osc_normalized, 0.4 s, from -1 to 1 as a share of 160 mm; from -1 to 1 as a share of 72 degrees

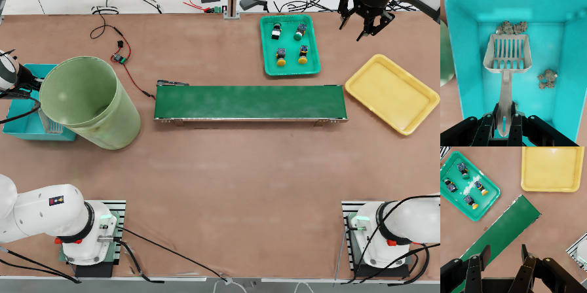R 494 -328 433, 0 0 -100, -71 -70 0, 55. L 494 746 134, 14 -3 -99, 2 100 -2, 23. Camera -47 29 1034, 32 2 -95, 0 -100 -2

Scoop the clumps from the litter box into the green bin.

[0.000, 0.000, 0.000, 0.000, 0.000, 0.000, -0.24, -0.075, -0.001, -0.023, 0.002, 0.011, -0.001, 0.99]
